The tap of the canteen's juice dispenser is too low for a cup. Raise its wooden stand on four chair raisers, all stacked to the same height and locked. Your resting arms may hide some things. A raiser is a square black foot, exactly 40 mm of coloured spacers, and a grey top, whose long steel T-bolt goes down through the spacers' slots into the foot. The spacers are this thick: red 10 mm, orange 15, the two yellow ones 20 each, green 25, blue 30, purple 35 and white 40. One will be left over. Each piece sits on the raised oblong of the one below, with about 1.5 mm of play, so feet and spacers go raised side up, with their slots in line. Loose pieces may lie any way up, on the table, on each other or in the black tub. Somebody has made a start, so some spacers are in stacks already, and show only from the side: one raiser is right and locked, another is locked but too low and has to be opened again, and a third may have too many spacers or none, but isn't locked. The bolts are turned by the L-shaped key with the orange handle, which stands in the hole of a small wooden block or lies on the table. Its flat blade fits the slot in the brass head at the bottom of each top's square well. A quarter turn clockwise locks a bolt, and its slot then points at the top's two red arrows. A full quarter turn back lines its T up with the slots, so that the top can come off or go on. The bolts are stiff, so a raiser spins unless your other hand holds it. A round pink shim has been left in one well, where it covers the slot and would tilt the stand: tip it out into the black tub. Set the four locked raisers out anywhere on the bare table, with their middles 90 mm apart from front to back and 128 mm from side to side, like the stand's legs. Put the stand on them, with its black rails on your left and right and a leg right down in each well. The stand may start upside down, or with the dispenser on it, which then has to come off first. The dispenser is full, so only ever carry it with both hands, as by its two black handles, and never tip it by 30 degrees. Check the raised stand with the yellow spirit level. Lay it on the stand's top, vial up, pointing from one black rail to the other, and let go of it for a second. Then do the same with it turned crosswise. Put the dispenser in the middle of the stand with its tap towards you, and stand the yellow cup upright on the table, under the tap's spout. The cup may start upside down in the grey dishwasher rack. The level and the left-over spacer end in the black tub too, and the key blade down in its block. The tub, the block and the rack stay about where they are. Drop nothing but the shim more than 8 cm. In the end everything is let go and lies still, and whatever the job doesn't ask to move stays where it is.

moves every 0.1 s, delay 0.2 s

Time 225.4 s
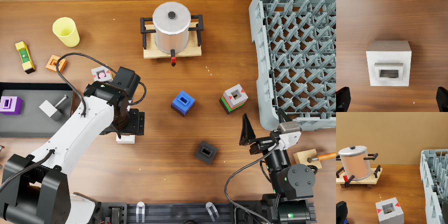C572 R559675309481504598598508519093 L466704302500600498600500500083

L498498501
hold
hold
hold
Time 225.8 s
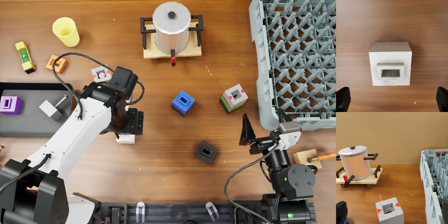C572 R559675309481504598598508519093 L465703303501600500600499499083

L496516492497499501500
L493533484494498502500
L493541484494498502500
L496540491496498501500
L499531499497498501500
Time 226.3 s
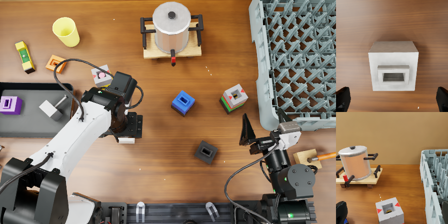C572 R559675309481504598598508519093 L464710300500600499600500500083

L500524502498498501500
L502515504499498500500
L502511504500498500500
L500508501
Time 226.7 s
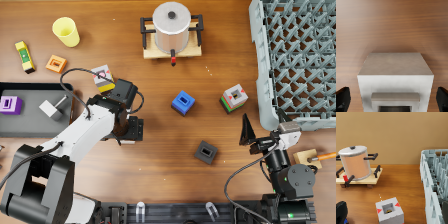C572 R559675309481504598598508519093 L464718302501600502600499500083

L499507498497499501500
L499507496496499501500
L499507496497499501500
L499506497497499501500
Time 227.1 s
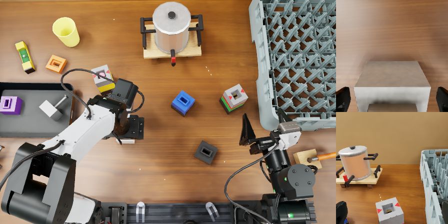C572 R559675309481504598598508519093 L464718303502600503600498500083

L499506497497499501500
L500505497497499501500
L500502499
hold
hold
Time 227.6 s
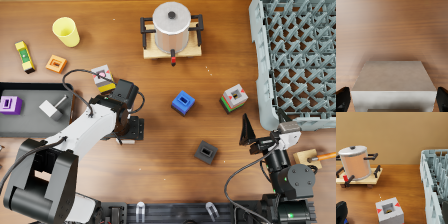C572 R559675309481504598598508519093 L464720302501600500600499500083

hold
L501499502
L501499502
L501498502
